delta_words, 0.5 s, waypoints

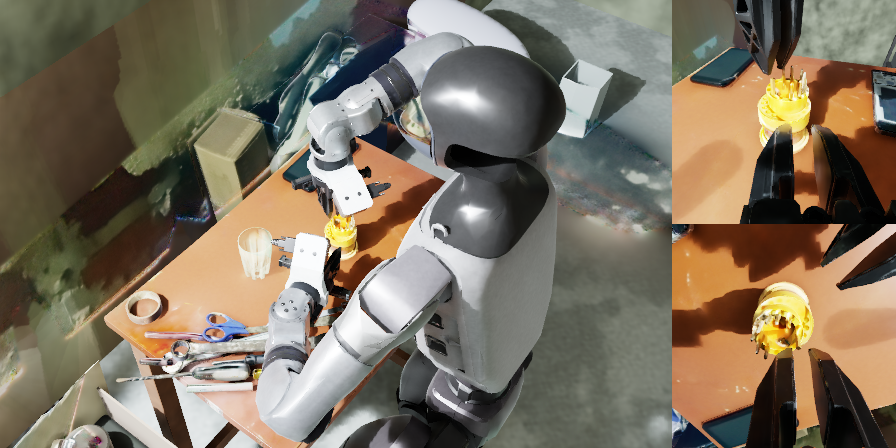R -12 952 859, 2 100 0, -90 2 -44, 10. L -13 980 803, 37 21 91, 93 -1 -37, 12. Camera 1049, -1 75 66, 100 1 0

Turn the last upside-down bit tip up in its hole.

R left 2 down 13 away 4 cw 6 tipleft 1 close 1 L right 0 close 1
